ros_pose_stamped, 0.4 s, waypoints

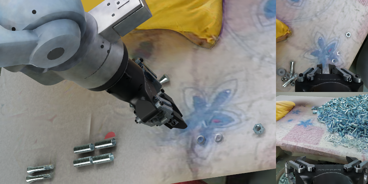R 297 -330 111, 78 23 -58, 26 -96 -3, 103. L 466 147 32, 1 -2 -100, -91 -42 0, 18. Camera 109 -233 710, 46 49 -74, 4 -84 -54
right_pose: {position: {x: 0.2973, y: -0.3302, z: 0.1107}, orientation: {x: -0.883, y: -0.111, z: -0.450, w: 0.074}}
right_gripper: {position: 0.1034}
left_pose: {position: {x: 0.4659, y: 0.1469, z: 0.0321}, orientation: {x: 0.843, y: -0.538, z: 0.007, w: 0.005}}
left_gripper: {position: 0.0180}

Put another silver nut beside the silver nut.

left_pose: {position: {x: 0.5190, y: 0.2359, z: 0.0328}, orientation: {x: 0.948, y: -0.319, z: 0.019, w: 0.007}}
left_gripper: {position: 0.0189}
